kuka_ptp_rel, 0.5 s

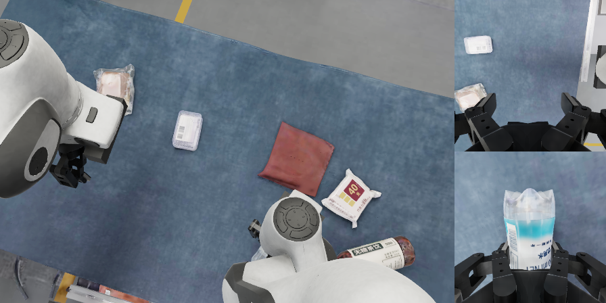R joints 35 1 -9 -169 0 169 2, 287 -112 47, -1 -1 -100, -36 -93 1, 46. L joints -1 -41 0 -153 -1 112 45, 329 240 323, 1 -1 -100, -100 1 -1, 85. Camera 147 -40 1019, 32 8 -94, 25 -97 0

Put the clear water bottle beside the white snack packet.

R: PTP_REL {A1 -0.99, A2 -2.90, A3 0.90, A4 -0.13, A5 -0.38, A6 -2.74, A7 0.23}
R: GRIP(6.4)
